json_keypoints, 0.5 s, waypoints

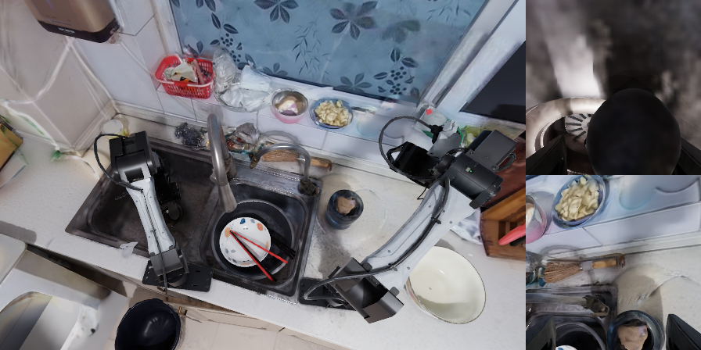R 264 -318 519, 74 18 -65, -11 -91 -39, 66. L 299 385 14, -12 -5 -99, 46 -89 -1, 61. Camera -155 -16 1065, 52 3 -85, 11 -99 3
{"right": {"points": [174.9, -340.1, 596.7, 268.4, -278.9, 535.6, 258.8, -357.1, 502.4]}, "left": {"points": [313.6, 391.0, 132.7, 317.4, 348.9, 13.4, 280.4, 420.8, 14.2]}}

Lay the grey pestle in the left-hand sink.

{"right": {"points": [174.8, -340.0, 596.6, 268.3, -278.8, 535.4, 258.7, -357.0, 502.2]}, "left": {"points": [306.4, 386.7, 268.8, 316.7, 346.2, 149.0, 279.4, 419.6, 149.3]}}
